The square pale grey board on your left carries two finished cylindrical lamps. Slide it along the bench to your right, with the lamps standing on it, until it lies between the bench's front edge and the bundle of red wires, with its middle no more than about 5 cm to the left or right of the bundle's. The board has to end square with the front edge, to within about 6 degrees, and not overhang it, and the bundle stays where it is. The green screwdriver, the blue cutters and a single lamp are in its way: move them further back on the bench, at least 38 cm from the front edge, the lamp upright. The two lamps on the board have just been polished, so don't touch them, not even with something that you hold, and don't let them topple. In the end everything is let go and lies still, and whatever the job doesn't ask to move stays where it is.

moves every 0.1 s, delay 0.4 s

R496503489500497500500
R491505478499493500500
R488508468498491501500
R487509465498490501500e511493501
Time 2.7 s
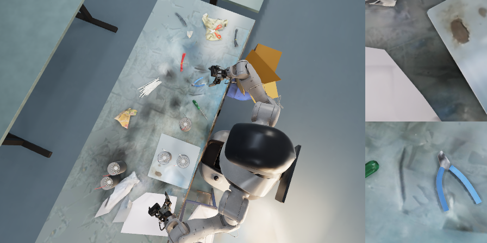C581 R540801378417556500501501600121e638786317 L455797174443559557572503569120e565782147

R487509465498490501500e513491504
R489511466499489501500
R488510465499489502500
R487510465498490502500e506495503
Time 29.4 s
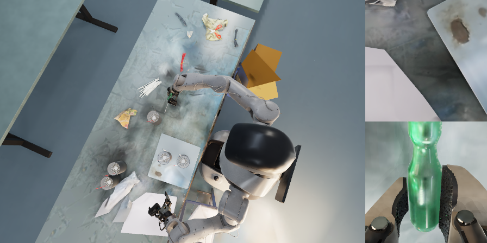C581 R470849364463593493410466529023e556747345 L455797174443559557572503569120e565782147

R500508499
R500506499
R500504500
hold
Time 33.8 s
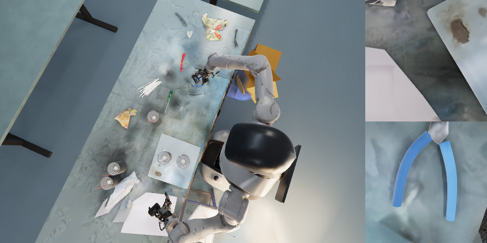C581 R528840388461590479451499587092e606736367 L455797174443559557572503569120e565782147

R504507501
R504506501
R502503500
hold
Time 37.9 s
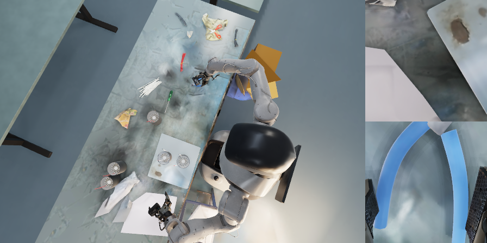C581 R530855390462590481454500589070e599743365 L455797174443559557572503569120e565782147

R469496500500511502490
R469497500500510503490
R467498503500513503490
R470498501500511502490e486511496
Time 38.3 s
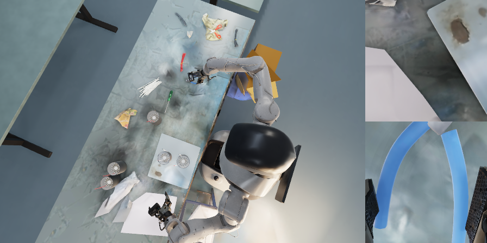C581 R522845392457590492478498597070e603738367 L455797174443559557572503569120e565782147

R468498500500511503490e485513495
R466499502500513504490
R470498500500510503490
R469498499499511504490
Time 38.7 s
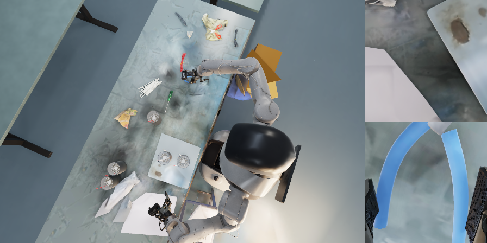C581 R508843393453588502498497600070e595740366 L455797174443559557572503569120e565782147

R465498502499513505490
R470498500500510504490
R469500500500511505490
R468502502499512506490
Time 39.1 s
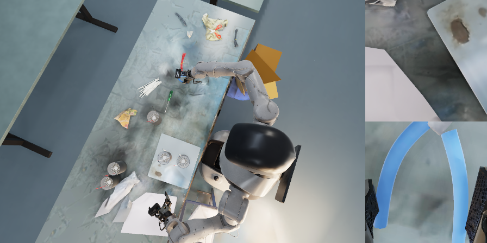C581 R496843394450586511515496599070e588745363 L455797174443559557572503569120e565782147

R473502499499509505490
R482508498499504502490
R488513500499502501490
R491514500e486516485
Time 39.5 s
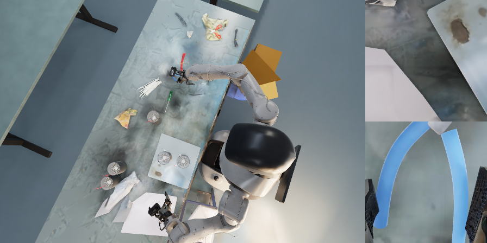C581 R484843396447583520532498595070e580748359 L455797174443559557572503569120e565782147

R494508498
R498508498
R499508499
R499508500
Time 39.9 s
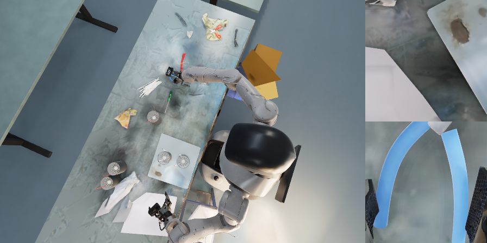C581 R477846396446581522538500593070e573753354 L455797174443559557572503569120e565782147

R498507499
R499506500
R499506499
R499505499
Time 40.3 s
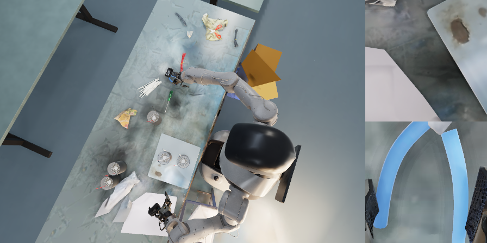C581 R476850396446581522538500592070e570756351 L455797174443559557572503569120e565782147

R499504499
hold
hold
hold
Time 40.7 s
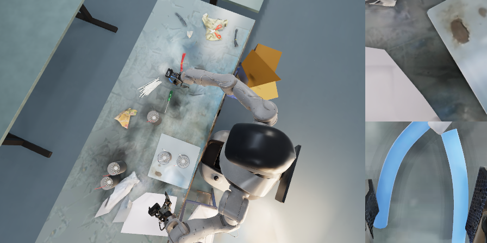C581 R476852396446581522538500592070e568758349 L455797174443559557572503569120e565782147

hold
R499499499500500501517
R499499499500500501517
R500500500500501500514
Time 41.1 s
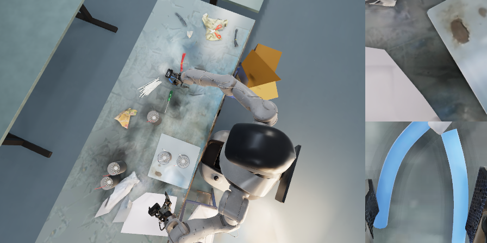C581 R476853396446581522538500592070e567759348 L455797174443559557572503569120e565782147

hold
hold
hold
hold
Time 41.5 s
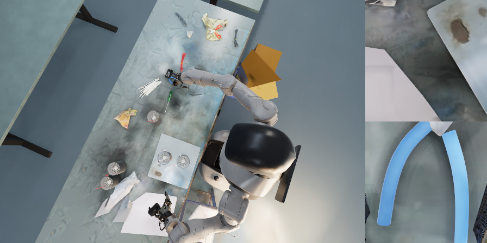C581 R476853396445580522538500592084e568759348 L455797174443559557572503569120e565782146

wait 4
Le504492488
Le507483477
L502503499e508477471
L502504499e507475472
L502504499e505474473
L502503499e504473474
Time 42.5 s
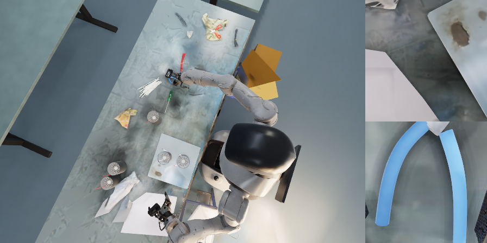C581 R476853396445581523539500592085e568759348 L455796174442558558572503569120e566780144

L503504499e502471475
L503503500e501470476
L503504500e499469478
L502503500e497468480
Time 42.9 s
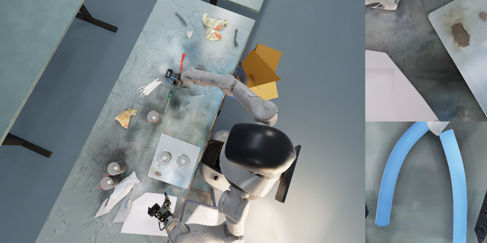C581 R476853396445581523539500592085e568759348 L455796174442558558572503569120e568770133

L503503500e496468481
L503503499e494467483
L502503499e493466484
L502502500e491467487
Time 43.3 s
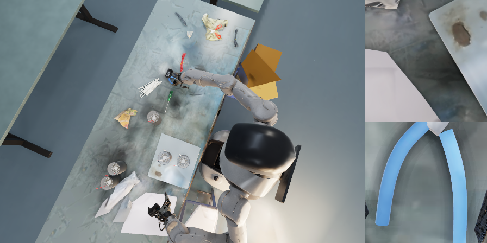C581 R476853396445581523539500592085e568759348 L455796174442558557572503569120e568758124

L502503499
L502502499
hold
hold
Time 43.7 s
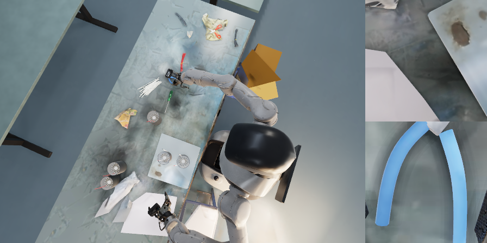C581 R476853396445581523539500592085e568759348 L455796174442558557572503569120e566747117

hold
hold
R500485500500499500500 L500508503499498500489
R500470500500498501500 L501515505498495500489
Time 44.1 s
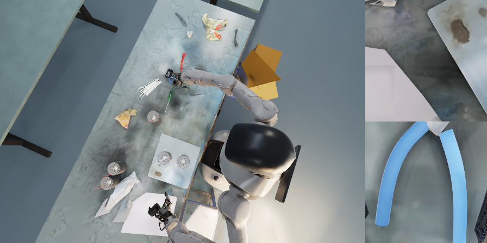C581 R476853396445581523539500592085e568759348 L455797173443559557572503569120e565742116

R499474502 L503511506499497500493
R502475498501498501496 L502512507500496500480
R504471490501497501500 L500518506499494500480
R503462489501497502500 L503523510499494500487
R504476495 L502513507500496500500
R505479490500498502489 L503514508500496500479
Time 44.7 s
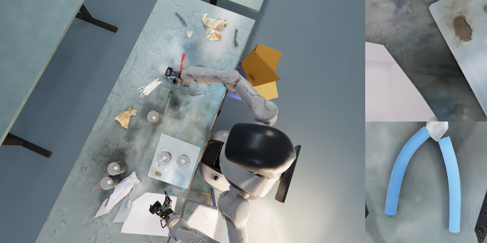C581 R476846396444580522538501593085e573754354 L456801175441560554569504572110e565743116

R508476482500497502489 L500518506499493501479
R508470478501497502493 L503524510499493500486
R505480487e517497506 L502514508500496500500
R505480485500498501490e517498504 L502514509500496501479
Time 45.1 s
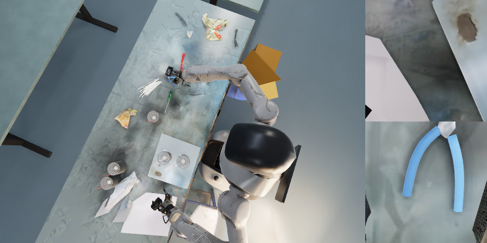C581 R477834392443579521535501594080e581748360 L456808177436561547562506578087e565745117

R509478481500498501490 L500518507499493502479
R509472476500497502493 L504524511499493501487
R505480486 L502515507500496501500
R505480487501498502489 L502515507500496501479
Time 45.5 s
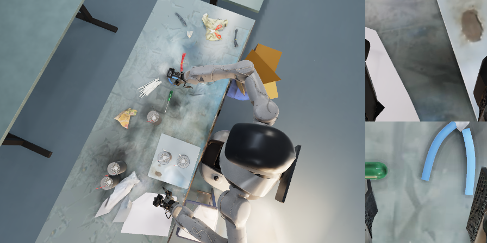C581 R480825385441578520533500595070e589744364 L456816179431561540555508583067e564749118

R508476482501498501490 L500519506499493502479
R508470476501497502493 L502524510500492501486
R504479486501498502500 L501515508501495501500
R505480486501498502489 L501515507501496502480
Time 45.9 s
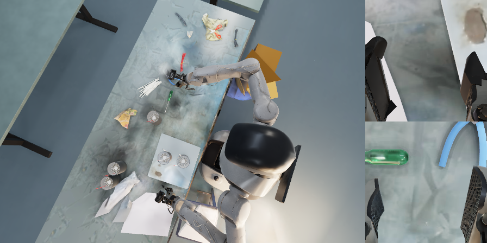C581 R483817378439577518530501595060e595742365 L457823181427560533547510587046e563754120

R508476482501498501490 L500519505500494503480
R508469477501497502493 L502525508500493502487
R504479486 L501515507500495501500
R505480487500498502490 L501515506
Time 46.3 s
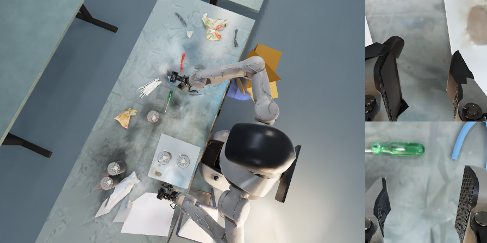C581 R486809371438576518528501596050e600739366 L457830184423559526539511591026e563760124

R507479484500498501490 L499516504
R506477483501498502493 L501519504
R504481486e507501500 L500514504
R503487491e505502499 L500510503
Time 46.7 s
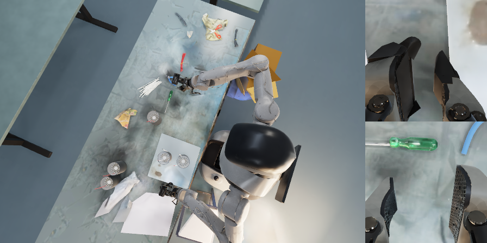C581 R489800364436575516526501597040e604736367 L457837185420557519532513594009e564767129

R503491492500499501494 L500508503
R504493493500499501494 L500507503
R503492493 L500507502
R502493495 L500505502
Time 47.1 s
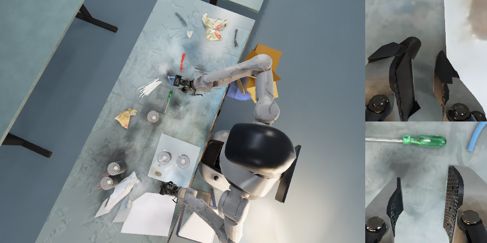C581 R491792358435574516524500597031e607735367 L458844186420557519531513594009e564770132

R501493495501499500500 L500504502
R501494496 L500504502
R501493496 L500504502
R501494496500499501500 L500504502
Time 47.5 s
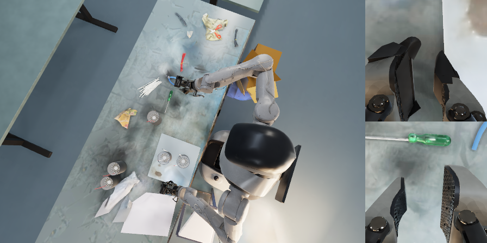C581 R492790355434573515523501597026e608735367 L458846187420557519531513594009e564771133

R501495497 L499503502
R500497498 L499501502
R500498499 L500500502
hold
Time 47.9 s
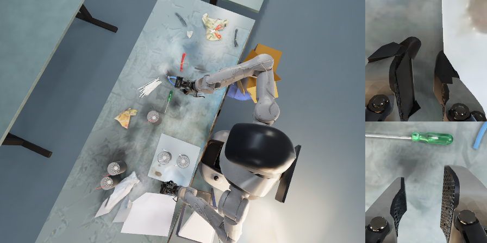C581 R492788354434574515523500597026e609734367 L458848187420557519531513594009e564772134

hold
hold
hold
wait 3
L499502501
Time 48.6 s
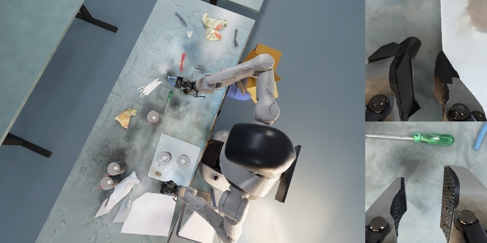C581 R493787353434573515522500598026e609734367 L458849187420557519531513594009e563773134

L500504502
L500506501
L500506500
L500504500
L500503500
L500503500
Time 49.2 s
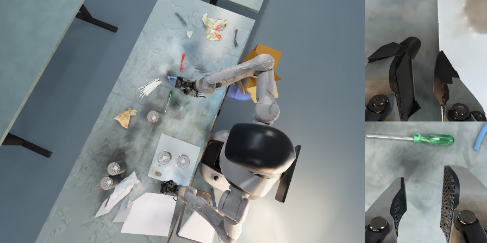C581 R493787353433573515522500598026e609734367 L458850188420557519532513594009e563773135

L500503499
L500503499
L500503499
L500504500
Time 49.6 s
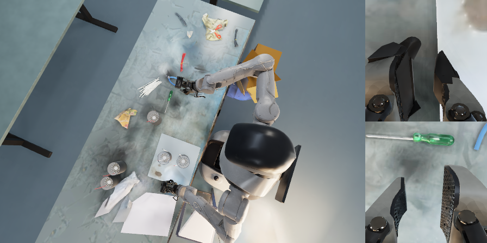C581 R493787353433573515522500598026e609734367 L458851188420557519532513594009e563774135

L501504500
L500503500
L500503500
L500503500
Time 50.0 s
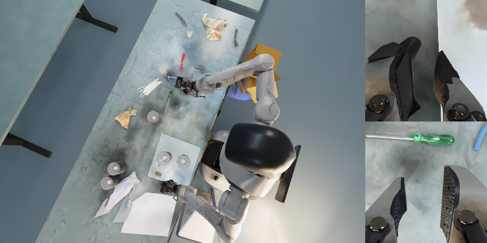C581 R493787353433573515522500598026e609734367 L458852188420557519532513594009e563774136

L501504499
L500500500
L500500500500500500500
hold
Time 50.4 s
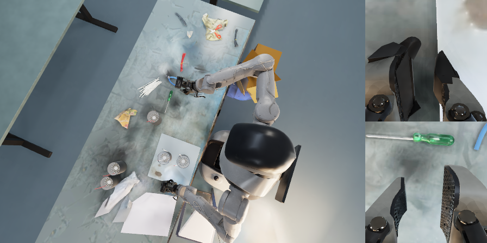C581 R493787353433573515522500598026e609734367 L457853188420556519531513594009e563775136

hold
hold
hold
L501500501
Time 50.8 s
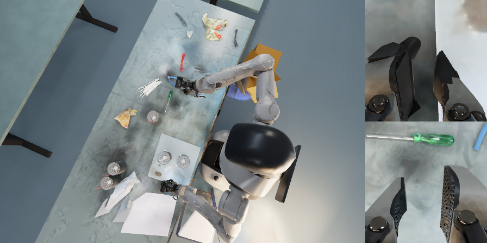C581 R493787353433573515522500598026e609734367 L457852188419556519532513594009e563775137

L502500504
L502500505
L502500506
L502500505
L502500506
L502500505
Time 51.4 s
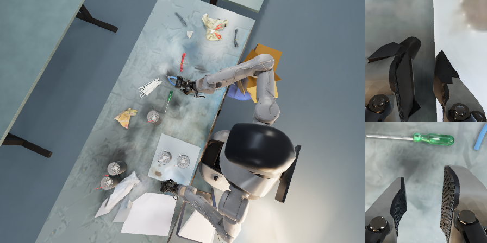C581 R493787353433573515522500598026e609734367 L457852189419556519532513594009e563775137

L502500506
L502500505
L502500506
L502500508
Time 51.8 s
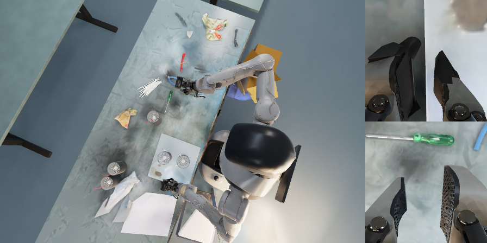C581 R493787353433573515522500598026e609734367 L458852191419556519532513594009e563776137

L500500500500500500500
hold
hold
hold
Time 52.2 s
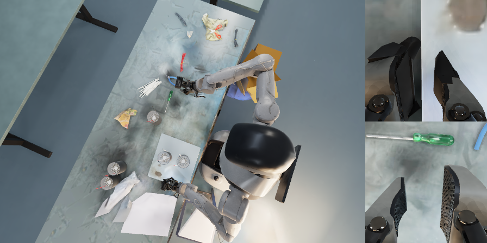C581 R493787353433573515522500598026e609734367 L458852191419556518531514594009e563776138

hold
L502501504
L504501507501501499500
L506501510502502498500
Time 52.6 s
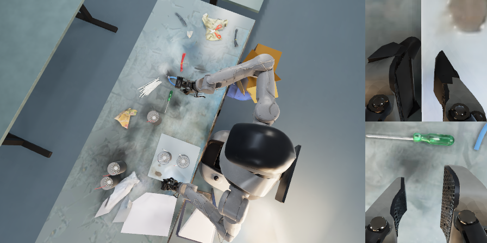C581 R493787353433573515522500598026e609734367 L458852191419556518531514594009e563776138

L508501512502503498500
L509501514503503498500
L510501516503503498500
L510501518503503498500
L510501520503503498500
L511501521503503498500
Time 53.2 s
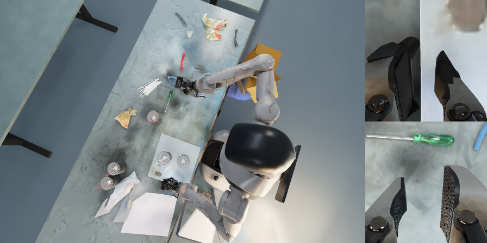C581 R493787353433573515522500598026e609734367 L458852192419556519531514594010e563776138

L512501522503503498500
L511501523502503498500
L510501523502503499500
L510501523503503499500
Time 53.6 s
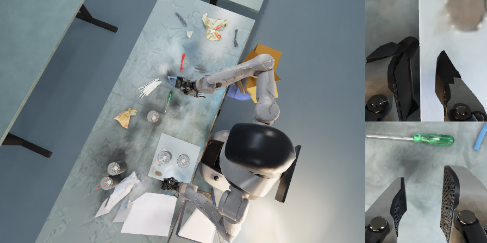C581 R493787353433573515522500598026e609734367 L459852192420557519531513594011e564776138

L510501525504503498500
L510501524503503498500
L510501525503503498500
L511501526503504498500
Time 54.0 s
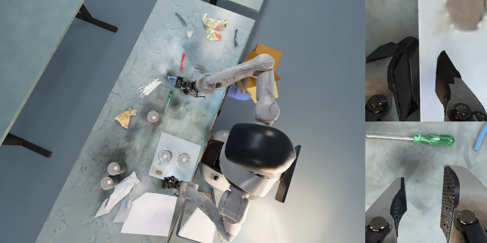C581 R493787353433573515522500598026e609734367 L460852195420557519531514594011e564777139

L511501525503504499500
L510501524503503499500
L510502524503503498500
L510502523503503498500
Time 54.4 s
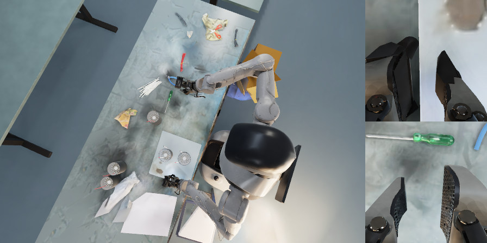C581 R493787353433573515522500598026e609734367 L461852197420557519531513594012e564778140

L511501525503504498500
L512501526503504498500
L511501524503503498500
L511501523503503498500
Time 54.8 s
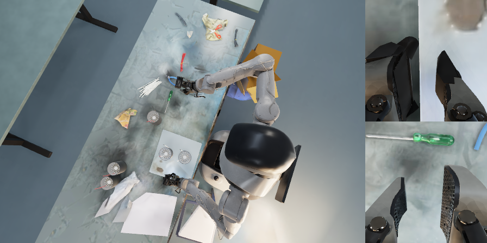C581 R493787353433573515522500598026e609734367 L461852200420557519531514594012e564779141

L511502524503503498500
L511502523503503498500
L511501522503503498500
L500500500500500500500
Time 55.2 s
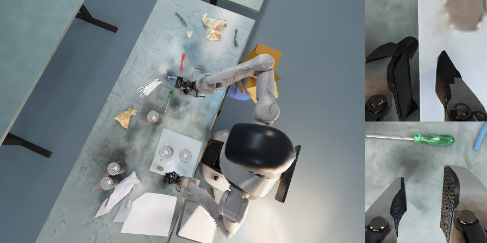C581 R493787353433573515522500598026e609734367 L462852203420557519532514594012e564779142

L500500500
L501500500
hold
hold
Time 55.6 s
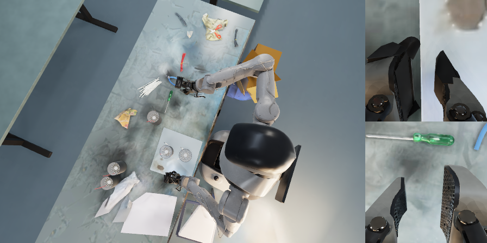C581 R493787353433573515522500598026e609734367 L463852203420557519532514594010e564780142

L503501504
L505502507501501499500
L506502509
L508502512502502498500
L509501514503503498500
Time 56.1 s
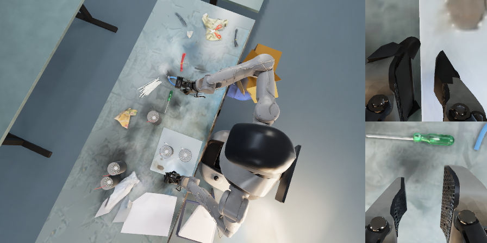C581 R493787353433573515522500598026e609734367 L463852203420557519532514594009e564780142

L510501516503503498500
L511501517503503498500
L511501519503503498500
L512501520503502498500
L512501521503502498500
L512501522503503498500
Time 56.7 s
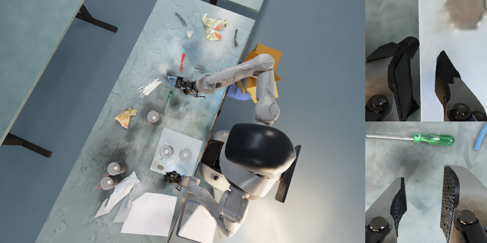C581 R493787353433573515522500598026e609734367 L463852204420556519532513594011e565780143

L512502523503503498500
L511502523503503498500
L511502523503503498500
L511502522502503498500
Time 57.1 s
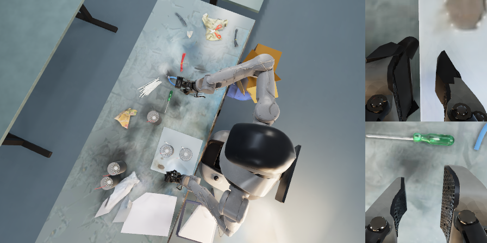C581 R493787353433573515522500598026e609734367 L464852205420556519531513594011e565780143

L511502523502503498500
L512502524503504498500
L500500500500500500500
L500500500
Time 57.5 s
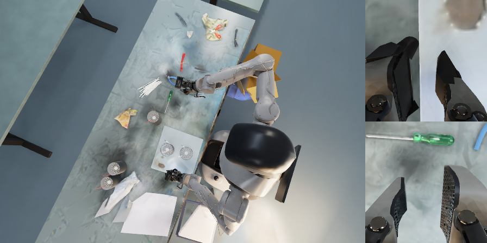C581 R493787353433573515522500598026e609734367 L465852208419556518531513594012e566781145

L499499498
L499499498
hold
hold
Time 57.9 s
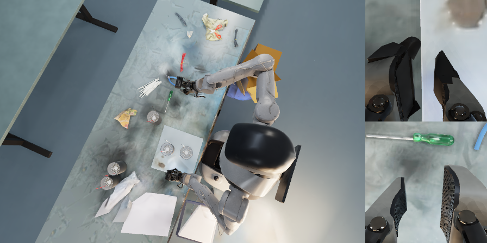C581 R493787353433573515522500598026e609734367 L465852208420557518531514594009e566781145

L499501497
L499503496
L502504502
L504503508500501499500
L505501511
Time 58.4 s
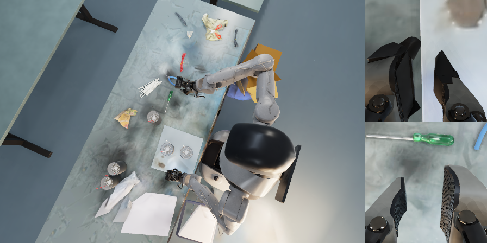C581 R493787353433573515522500598026e609734367 L465852208420557519531513594009e566781145

L506500512502502499500
L507500514503502499500
L508499516503503499500
L509499517503503499500
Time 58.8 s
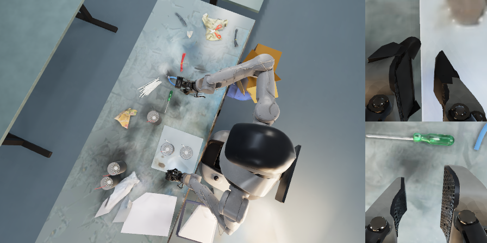C581 R493787353433573515522500598026e609734367 L466852208420557518531514594009e566781145

L510499519503503498500
L511499520503503498500
L511499521503503499500
L510500521503502499500
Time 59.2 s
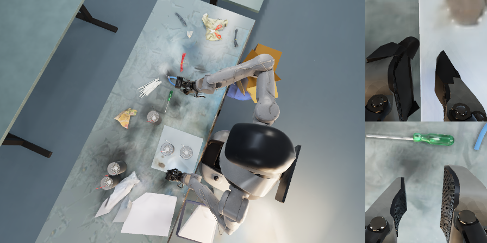C581 R493787353433573515522500598026e609734367 L466852208420557518531514594010e566781145

L510500521503502499500
L510500521503503499500
L510500522502503499500
L510501523502503498500
